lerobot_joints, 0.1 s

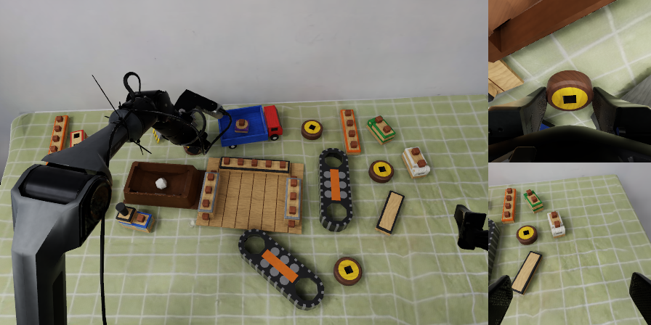R joints -32 43 -28 33 34 -40, 234 -352 204, 77 -9 -64, -11 -99 0, 100. L joints -10 133 -102 -12 44 26, 515 162 20, 30 -18 -94, 53 85 0, 51. Camera 13 -3 711, 54 5 -84, 1 -100 -5
{"right_j1.pos": -31.7, "right_j2.pos": 42.9, "right_j3.pos": -27.5, "right_j4.pos": 33.1, "right_j5.pos": 34.4, "right_j6.pos": -39.6, "right_grip.pos": 100, "left_j1.pos": -10.0, "left_j2.pos": 132.9, "left_j3.pos": -102.2, "left_j4.pos": -11.8, "left_j5.pos": 43.9, "left_j6.pos": 26.5, "left_grip.pos": 51}

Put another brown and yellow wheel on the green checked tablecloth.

{"right_j1.pos": -31.7, "right_j2.pos": 42.9, "right_j3.pos": -27.5, "right_j4.pos": 33.1, "right_j5.pos": 34.4, "right_j6.pos": -39.6, "right_grip.pos": 100, "left_j1.pos": -10.1, "left_j2.pos": 131.2, "left_j3.pos": -103.1, "left_j4.pos": -10.9, "left_j5.pos": 46.4, "left_j6.pos": 25.9, "left_grip.pos": 38}
